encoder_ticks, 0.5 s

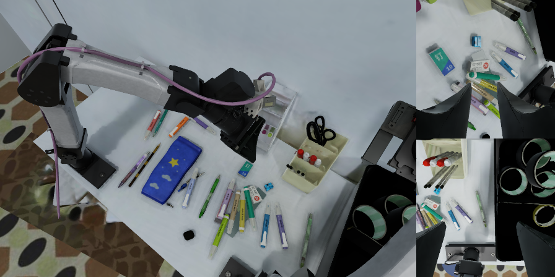R joints -10 86 111 -86 -5 -10, 281 -354 318, 49 -1 -87, 1 -100 1, 87. L joints -53 106 80 -18 11 -40, 253 -112 142, 28 -68 -68, -39 -73 57, 30. Camera -36 -187 717, 40 28 -87, 58 -82 0
1929,3027,3315,1064,1995,1935,87,1447,3253,2958,1840,2175,1591,30

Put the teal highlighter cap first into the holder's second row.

1929,3027,3315,1064,1995,1935,87,1428,3350,3127,1677,2319,2175,30
